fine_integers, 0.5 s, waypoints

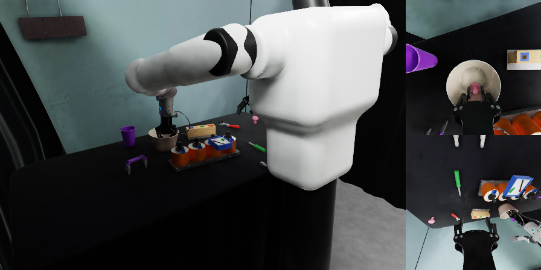R 435 -175 167, 45 17 -88, -9 98 15, 71. L 594 124 44, 26 -6 -96, -20 -98 0, 32. Camera -438 532 525, 80 -46 -39, -50 -87 -1
43507,-17452,16691,-749,26597,2290,7102,59403,12399,4417,30692,-3033,4113,3159

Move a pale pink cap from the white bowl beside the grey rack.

43492,-17464,16664,-731,26607,2271,7240,59646,12639,3837,30778,-3041,4135,2701
